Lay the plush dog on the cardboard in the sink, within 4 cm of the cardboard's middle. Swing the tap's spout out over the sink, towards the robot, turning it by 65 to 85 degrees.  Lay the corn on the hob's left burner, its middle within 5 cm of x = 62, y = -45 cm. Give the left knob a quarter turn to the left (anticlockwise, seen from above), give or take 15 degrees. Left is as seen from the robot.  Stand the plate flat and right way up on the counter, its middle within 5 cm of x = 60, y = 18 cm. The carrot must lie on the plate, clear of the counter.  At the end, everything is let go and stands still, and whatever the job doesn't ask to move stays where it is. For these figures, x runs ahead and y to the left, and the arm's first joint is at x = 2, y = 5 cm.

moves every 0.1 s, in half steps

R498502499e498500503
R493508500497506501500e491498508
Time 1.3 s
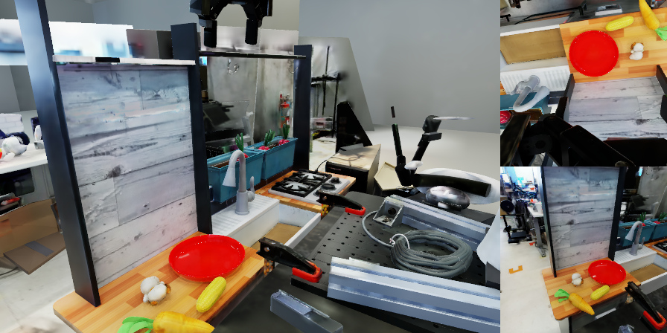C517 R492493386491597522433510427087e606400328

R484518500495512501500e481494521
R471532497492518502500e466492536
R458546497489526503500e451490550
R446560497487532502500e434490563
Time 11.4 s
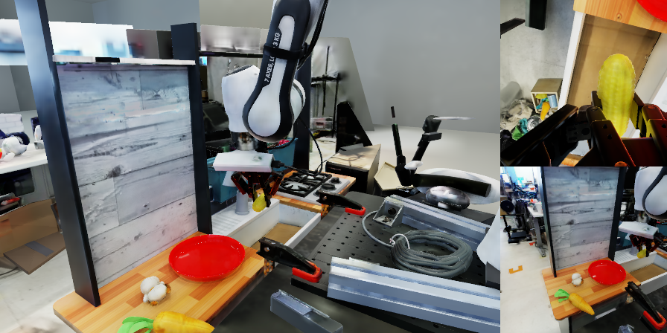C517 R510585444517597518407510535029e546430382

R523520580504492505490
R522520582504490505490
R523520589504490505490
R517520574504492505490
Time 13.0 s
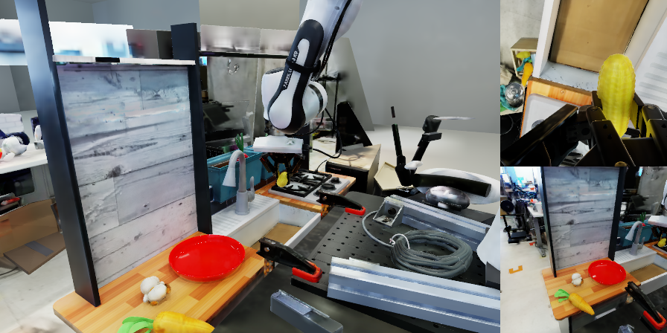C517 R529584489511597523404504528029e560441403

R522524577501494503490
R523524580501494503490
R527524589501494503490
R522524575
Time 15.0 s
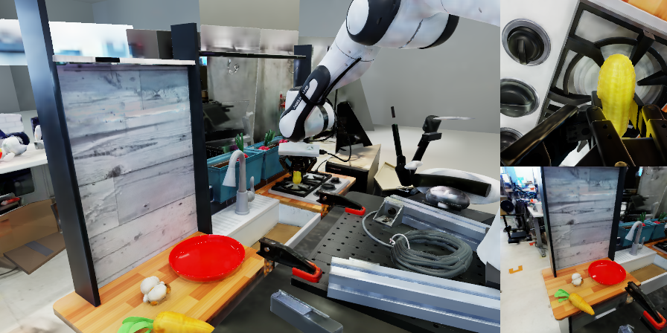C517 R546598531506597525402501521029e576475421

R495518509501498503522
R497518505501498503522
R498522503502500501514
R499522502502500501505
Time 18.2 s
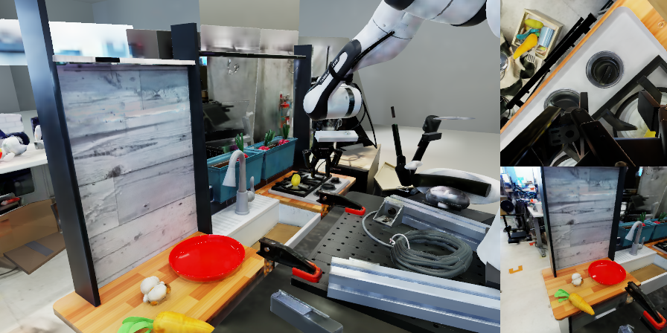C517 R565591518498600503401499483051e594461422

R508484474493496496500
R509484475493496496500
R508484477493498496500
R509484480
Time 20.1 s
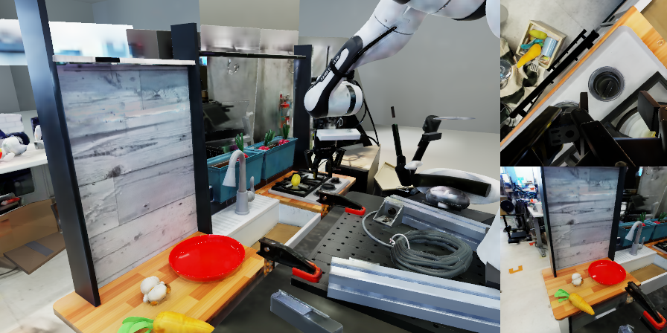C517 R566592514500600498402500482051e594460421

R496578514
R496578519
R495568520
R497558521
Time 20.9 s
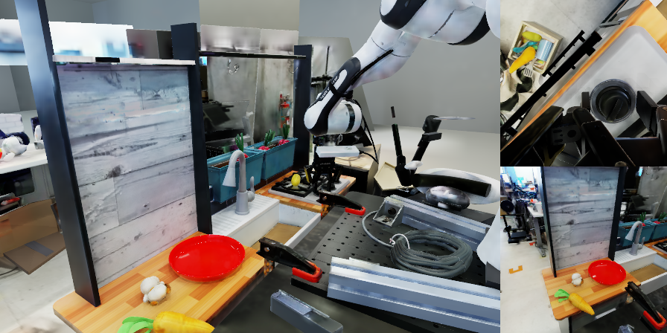C517 R566604514499600498401498483049e594470423

R495508516505498499460
R497510512504498498462
R505508512504500498468e493510500
R505508512504500498468
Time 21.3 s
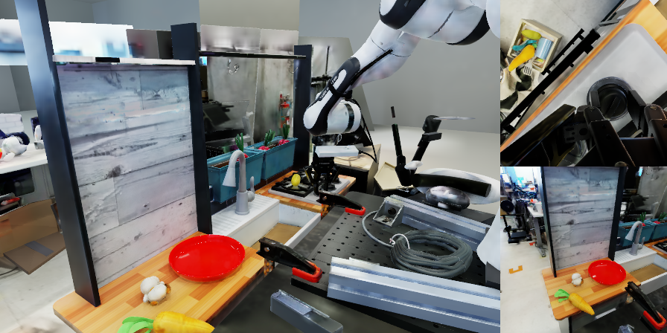C517 R565604514499600498402499482032e594470423

R505508512504500498468
R505508512
R505508512
R505508512
R505508512
R505508512504468498490
R505508512504438498490
R505508512503398499490
R503510511502372501490
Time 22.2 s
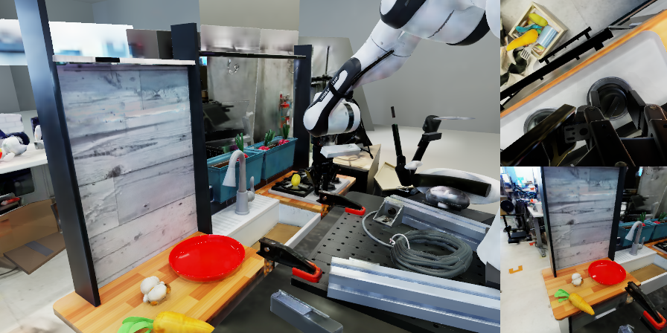C517 R566604514501600499409501459032e594470423

R503510511501354503490
R501510510500348504490
R499510509500344504490
R498510508500342504490
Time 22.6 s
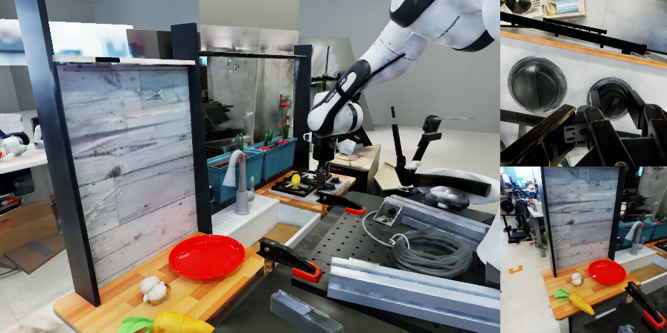C517 R567604514502600500471500404032e599471423

R496510507498372503490
R494510506498404503490
R494510503498442503519
R494510503498468503519
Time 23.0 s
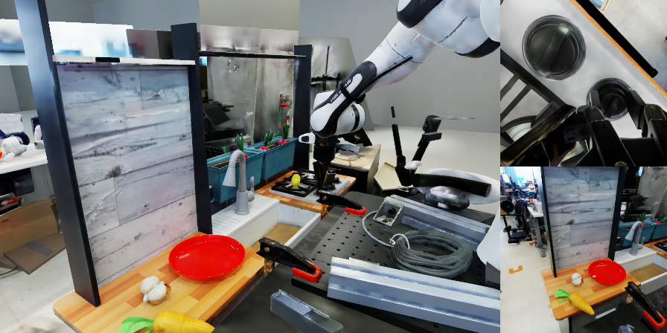C517 R567604515501600500517500401032e602473423

R494510503498484503519
R495510501498492503513
R496506502
R496504502
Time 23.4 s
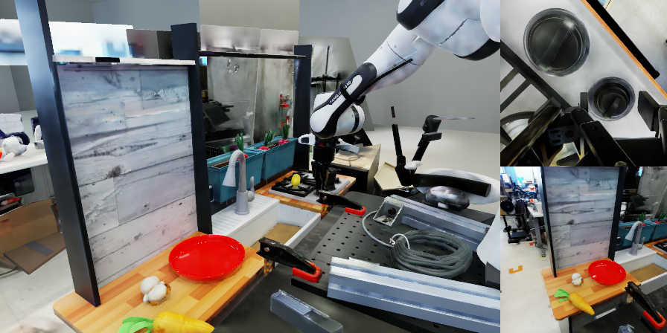C517 R566605515500600500523500403051e603474423

hold
hold
hold
hold
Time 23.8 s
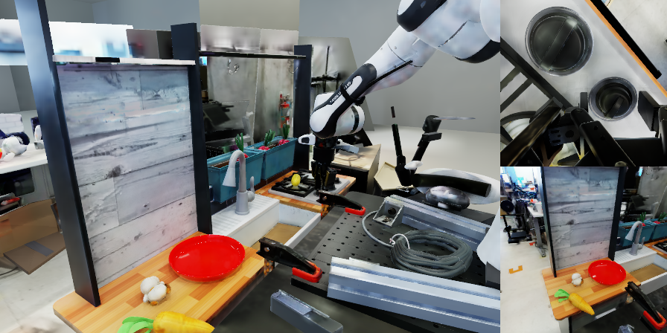C517 R566605515500600500523500403051e603475424

hold
hold
R501464498
R501428498
R502390497
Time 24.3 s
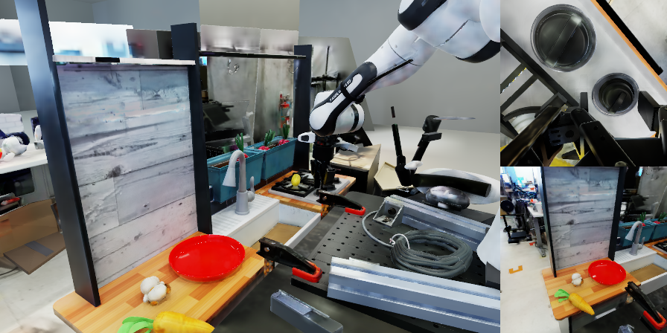C517 R565602517498600500523500403052e603474423

R507362492
R507388483
R508426474
R507466467
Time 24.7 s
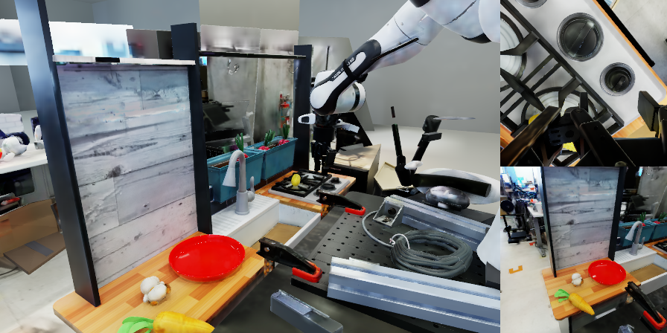C517 R566587519499600501524501403052e605465422

R505490468
R504496470
R503494479
R503492488
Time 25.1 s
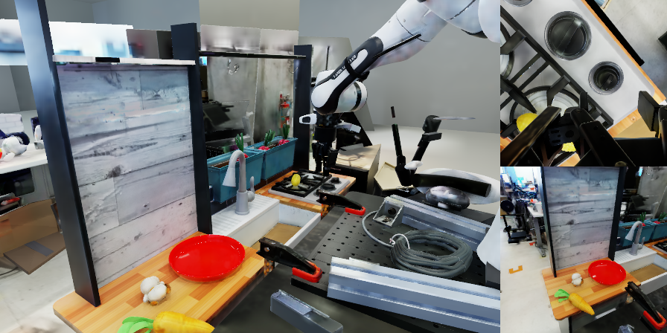C517 R566587516499600499524499403052e606462421

R500492496
R497494501
R498500503
R498502503
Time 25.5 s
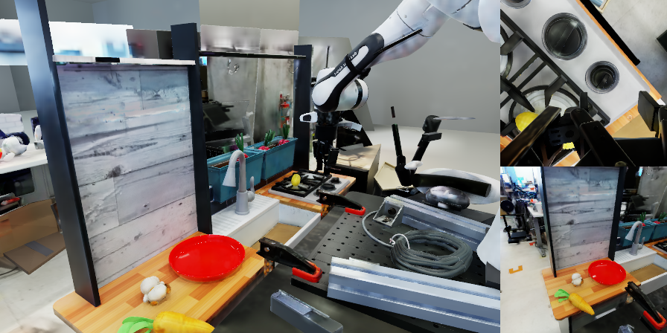C517 R566586515500600499523499403052e606460421

R498504503
R497504505
R495504504
R495502504
R495502504
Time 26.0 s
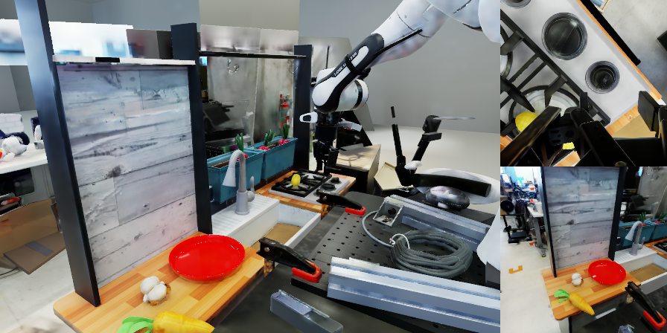C517 R566586515499600499523499403052e606460421

R498502503
R500502504
R501502505
R501502505
R500502504
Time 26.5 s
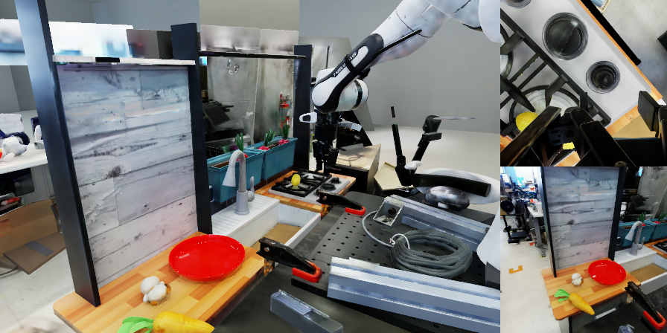C517 R566586515500600500523500403052e606460421

R498502503
R499504502
R499504502
R500504500
R500504500
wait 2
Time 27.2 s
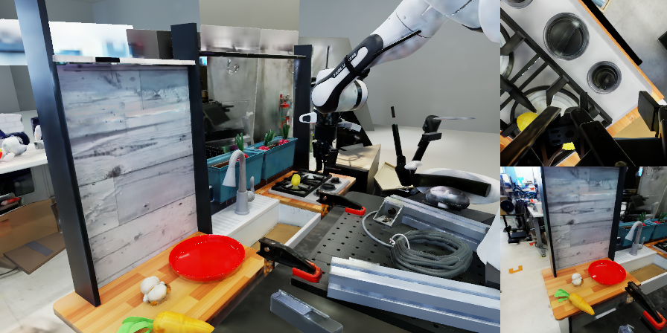C517 R566587515500600500523500403052e606461421

hold
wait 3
R479500476500506500500
R460500454500512500500
R446500437500516500500
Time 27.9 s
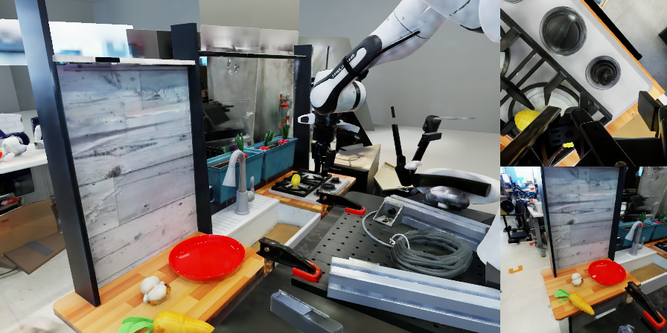C517 R563588513499600499520500402052e605460421

R439496421501518498500
R443488414502518497500
R448482410502518497500
R471478430503514495500
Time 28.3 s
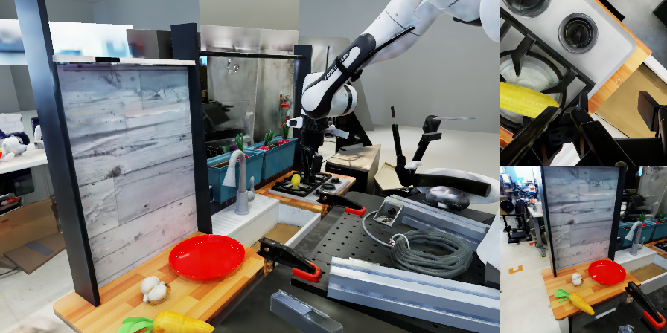C517 R551589504497600498511499401052e601457420

R475478428501514494511
R473480427504516493511
R464482417503518495509
R474484432504514493500
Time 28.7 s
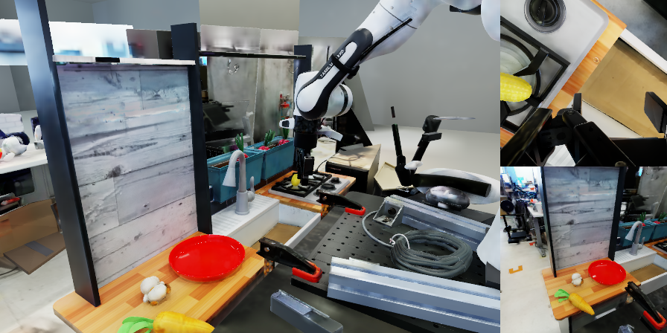C517 R544589495497600498502498400063e598452419

R472484428504514493500
R470484427504514493500
R463484419505518496500
R474484432505512496500
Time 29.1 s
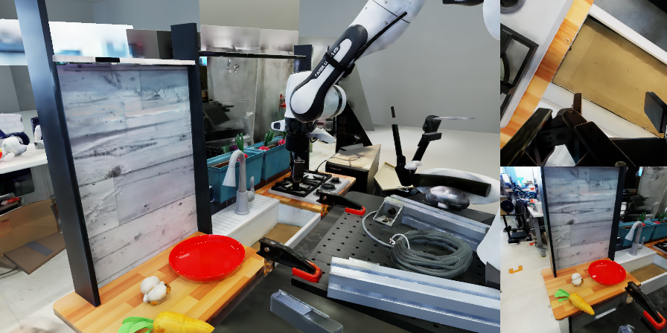C517 R536589486497600498494497400063e594449418

R473482431506514494500
R472482428506514494500
R464482422506516494500
R475482435504512493500
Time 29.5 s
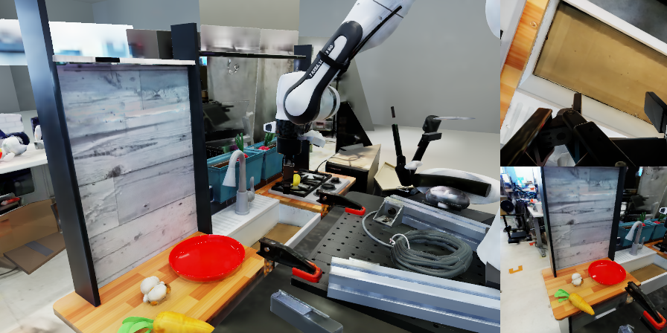C517 R529589478497600498487497401063e590446416

R473482431504512493506
R471482430505514496506
R464484422505518496505
R475486435505514496500
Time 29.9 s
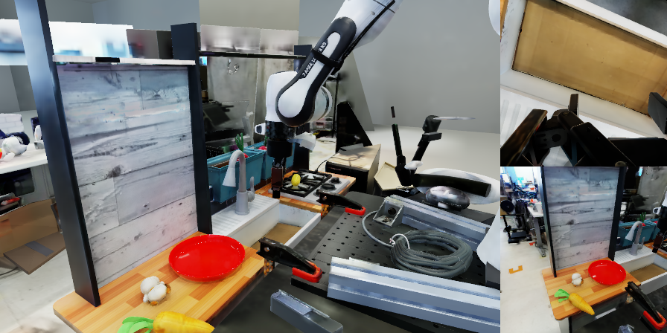C517 R521589468498600497478497402069e584443414

R474486432505514496500
R470484432505514496500
R463484423505516496500
R474484437505512496500
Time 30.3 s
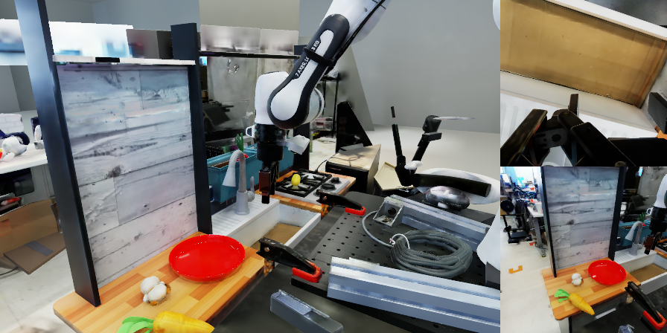C517 R513589459498600497471497404069e579442412

R472484433506512497500
R470484432506514497500
R465484424505518496500
R478484439505514496500
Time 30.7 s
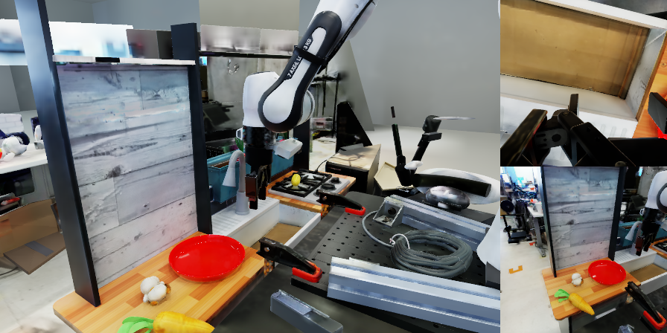C517 R506589452498600498464497407069e574440410

R472484436505514496506
R472484433505516499506
R465486424504518498500
R476486438504512498500
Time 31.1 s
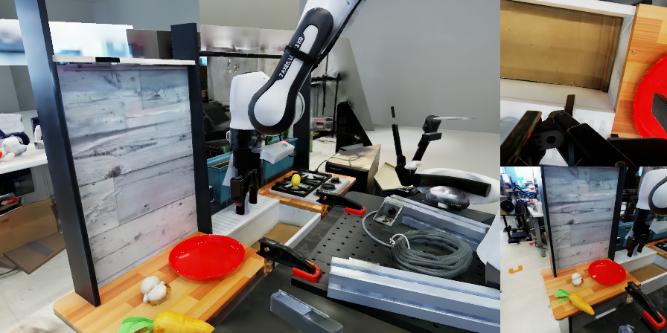C517 R498589442499600498456498410075e567439406

R472484436504514498500
R471484435504516498500
R464484426504518498500
R476486438504514498500
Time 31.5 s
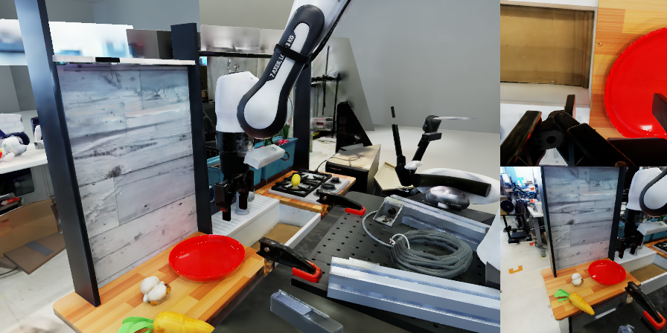C517 R490589433499600499450498414075e562439403

R473486434504514498500
R472486433503518499500
R464486426503520499500
R477486440501516498500
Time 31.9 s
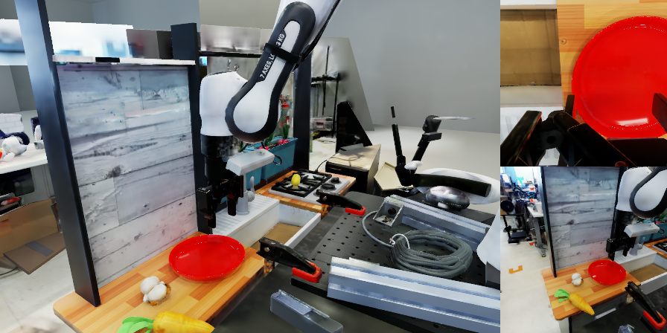C517 R483589425499600499444499417075e557439400

R471486437501516498500
R469486438501518498500e465480457
R461486431501520498500e461484452
R469488445504516498500
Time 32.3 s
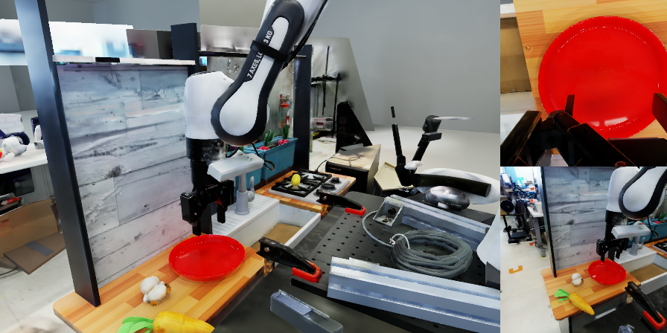C517 R476589415499600498437498423075e551439395

R464488442504516498500
R462488441504518498500
R459490435501520498500
R472492449501516498500
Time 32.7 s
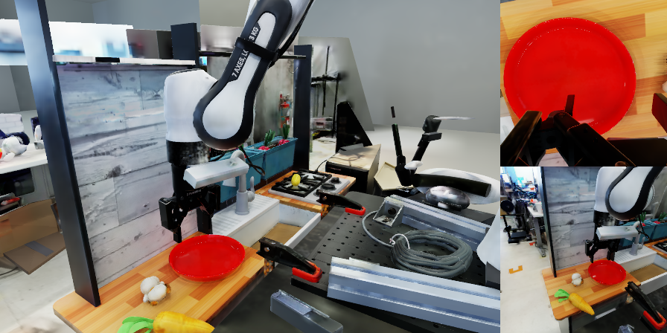C517 R468588407499600499431499427075e546439390

R469494445502516497500
R466498443502518497500
R461500439500520496500
R471502446500516496500
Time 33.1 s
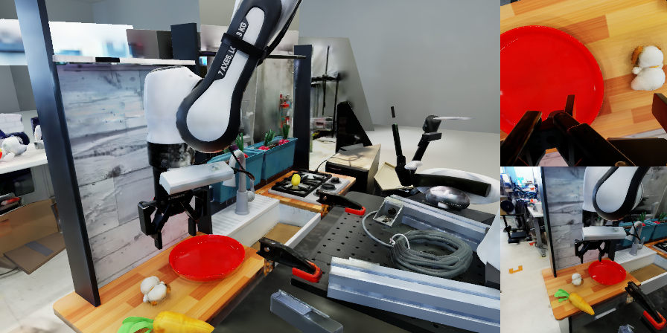C517 R460587397497600500425498434075e541439385

R474504453500514496500
R481506461500512496500
R484508468500512493500
R487508470500512493500
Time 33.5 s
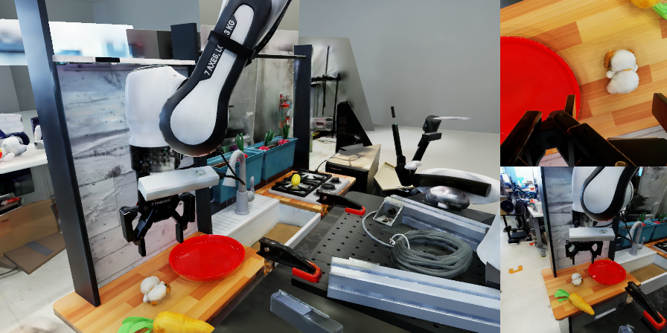C517 R455587391497600500422498437075e538440382

R492506474499510495500
R494506478500508496500
R498506483500508496500
R500506484500506496500
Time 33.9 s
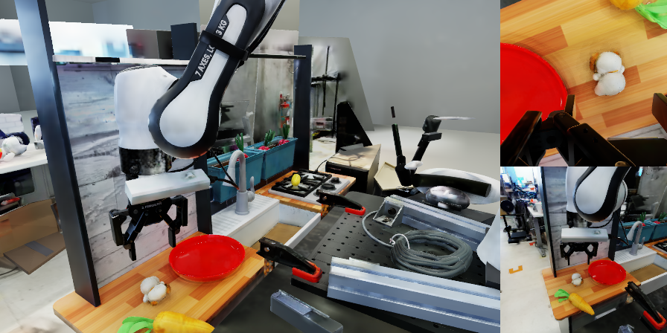C517 R452587388497600500420498440075e536441380

R502506485500506496500
R503506483501506494500
R505506487501506494500
R508504491500504493500
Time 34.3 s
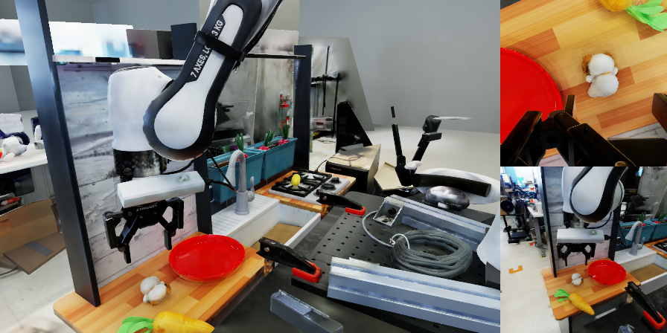C517 R450587386498600500419498442075e535442379

R510504494499504495500
R513504498
R514504499
R515506497
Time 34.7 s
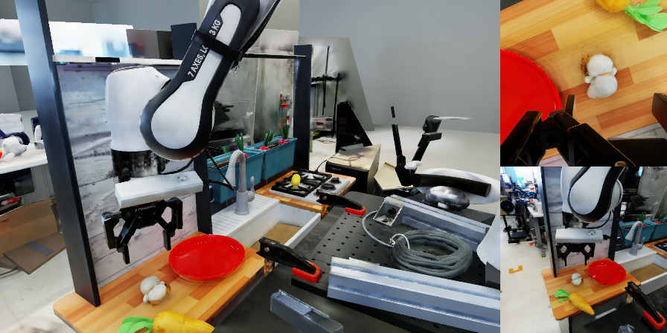C517 R450587386498600500418499442075e535442379

R513504498
R510502499
R507500500
R504498500
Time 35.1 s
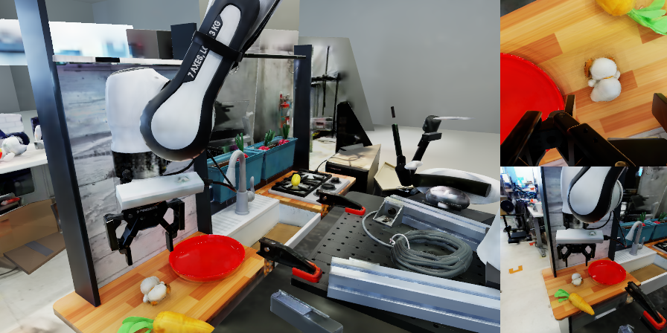C517 R452588386500600500418500443075e535443379

R503498499
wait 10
R500528500
R502558501
R501578503
R494600506
R486612508
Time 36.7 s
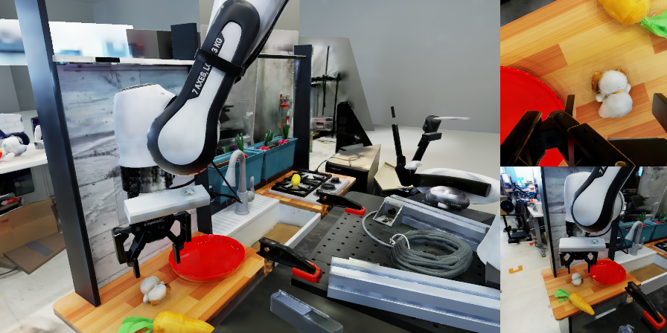C517 R455596385502600498417500444075e533447380

R479616509505498503500
R474590508507496504500
R473560507507494504500
R472532509509494505460
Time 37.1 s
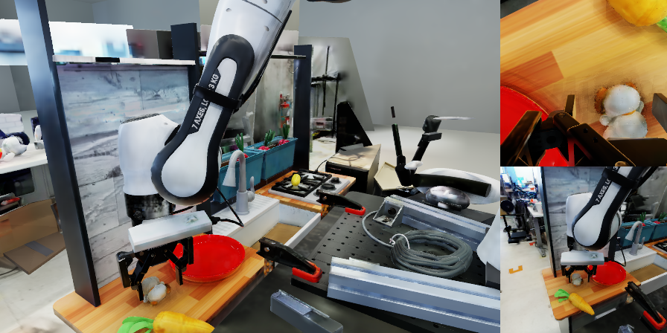C517 R455607384502600497417500444074e530456381

R474516513509496505460
R479510513509496505460
R481512512507496504460
R486514508505496503460
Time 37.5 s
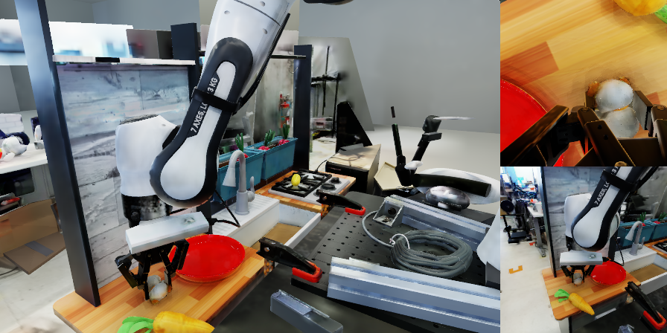C517 R453608386501600499418500443039e529457380

R491514504503498502460
R495510501502500501465
R499506502500500500467
R503506502500500500474
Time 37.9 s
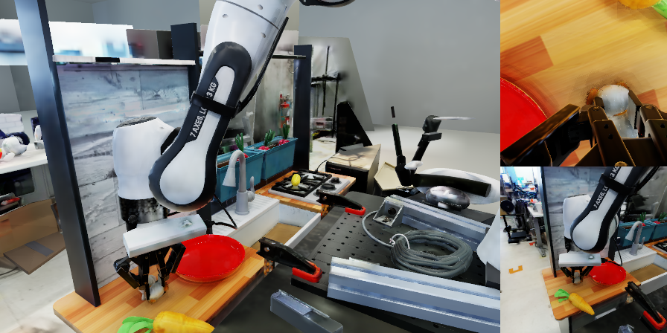C517 R451608386500600500418500443026e528458380

R504506500500500500474
R504506500498500499474
R504506500
R504506500
R504506500
R504506500
R504466500
R504424500
R505380499
R510342499
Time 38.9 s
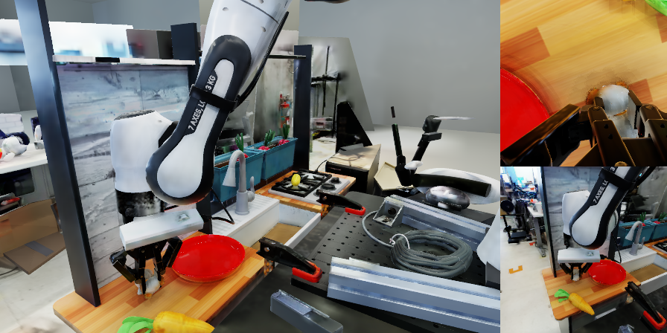C517 R449603387498600501418499443026e529455380

R520360493
R531396490497500494490
R537436487497500494490
R538466482494500494490
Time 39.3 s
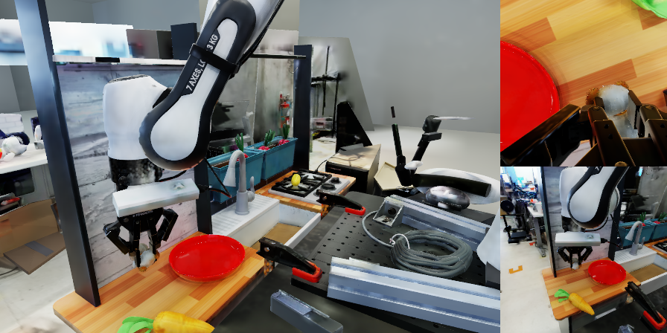C517 R448591388498600503418500442026e533446379

R533476482494502494490
R527476485494502494490
R519472490
R513474494
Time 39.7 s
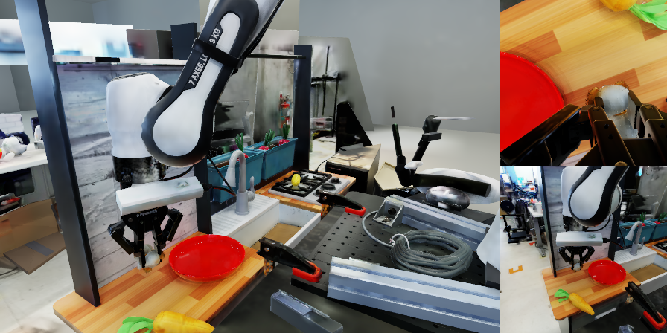C517 R451590386500600501417500444026e534444379

R508482498
R505492499
hold
R498506499
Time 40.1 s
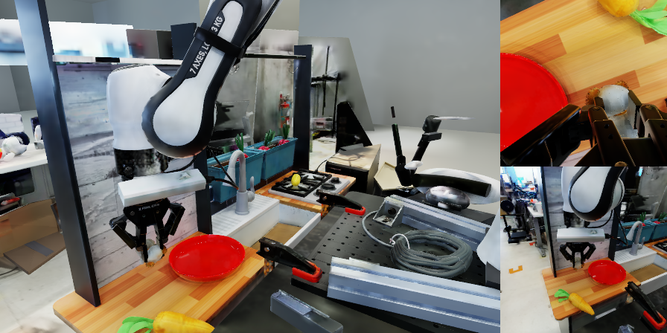C517 R453587386501600500418501443026e536441379

R496508500
R495506501
R495506501
R495506501
R495506501
R495506501
R495506501
R514508524
R533508547
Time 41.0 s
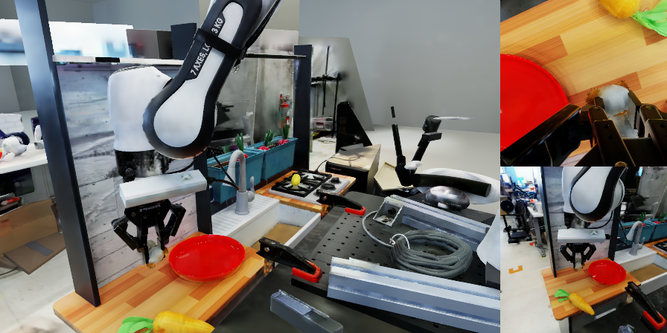C517 R453588387501600500418501443026e536441380

R548508565
R563506575
R568504574
R572502571
